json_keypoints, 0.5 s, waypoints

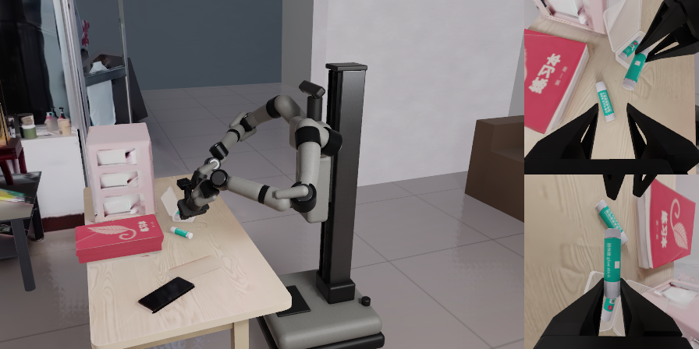R 530 -66 79, 47 35 -81, 87 -5 49, 24. L 551 63 91, 23 -64 -73, -93 -36 2, 44. Base. Camera 720 1643 824, -26 -90 -34, -96 28 0
{"right": {"points": [473.3, -107.4, 175.8, 510.9, -64.6, 67.9, 549.3, -66.8, 89.5]}, "left": {"points": [524.0, 140.1, 178.9, 521.0, 51.5, 91.9, 581.0, 74.3, 90.3]}, "base": [0.0, 0.0, 0.000]}

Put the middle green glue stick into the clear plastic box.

{"right": {"points": [453.4, -152.3, 170.7, 505.4, -124.9, 64.9, 531.8, -132.8, 80.5]}, "left": {"points": [516.5, 125.7, 161.9, 537.4, 39.5, 74.7, 590.8, 77.0, 74.8]}, "base": [-0.1, 0.0, 0.000]}
